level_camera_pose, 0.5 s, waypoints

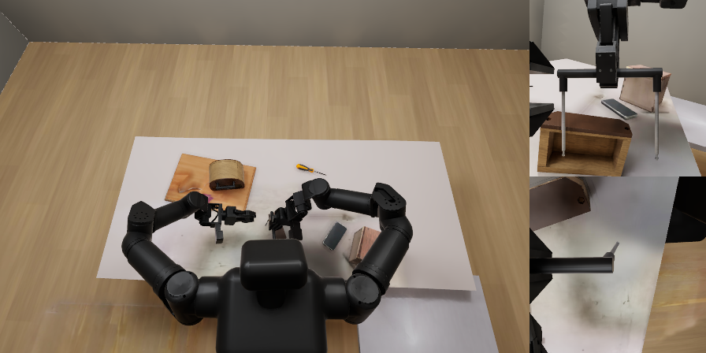R 14 1182 275, -52 82 -24, -85 -53 7, 14. L -81 1189 322, 96 28 2, -26 93 -25, 29. Camera 1375, -2 92 40, 100 2 0
R503796319448582476415447507014 L480797331596528502474593475029

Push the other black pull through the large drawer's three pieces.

R507782323466593487409464478000 L480797330596527501474593475029
